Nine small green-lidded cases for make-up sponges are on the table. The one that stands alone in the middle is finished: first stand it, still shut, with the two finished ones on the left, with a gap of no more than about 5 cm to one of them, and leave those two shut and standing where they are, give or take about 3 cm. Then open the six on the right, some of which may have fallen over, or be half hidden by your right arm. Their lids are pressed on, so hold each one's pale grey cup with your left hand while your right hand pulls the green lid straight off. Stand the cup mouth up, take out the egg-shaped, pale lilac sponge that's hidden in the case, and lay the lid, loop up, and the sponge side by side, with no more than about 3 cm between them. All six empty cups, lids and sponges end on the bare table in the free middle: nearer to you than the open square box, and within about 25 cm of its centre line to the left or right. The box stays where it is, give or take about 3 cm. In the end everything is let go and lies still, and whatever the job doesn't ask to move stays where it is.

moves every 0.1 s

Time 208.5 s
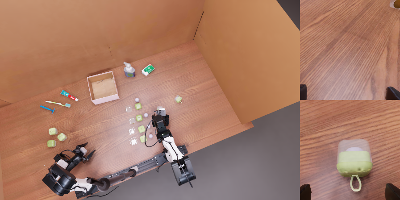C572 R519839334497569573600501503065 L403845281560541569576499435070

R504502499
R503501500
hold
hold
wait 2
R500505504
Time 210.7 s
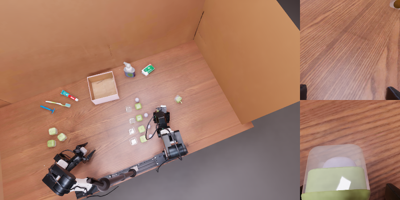C572 R522854343500570572600500500065 L403845281560541569576499435070

R493497507501496501500
R493494509502496501500
R493494509502496501500
R493494508502496501500
R493494508502496501500
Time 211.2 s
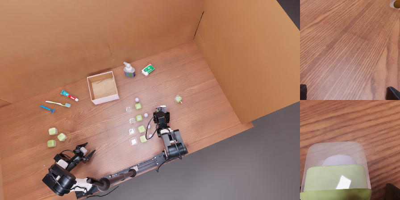C572 R522854343499570572600500502065 L403845281560541569576499435070

R493494508502497501500
R495495506
R497497503
R499499501
hold
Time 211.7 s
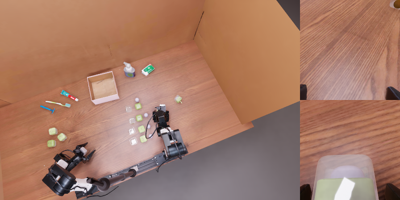C572 R521853345497569573600501504065 L403845281560541569576499435070

hold
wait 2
R500500500500500500495
R500500500500500500495
R500500500500500500494
R500500500500500500494
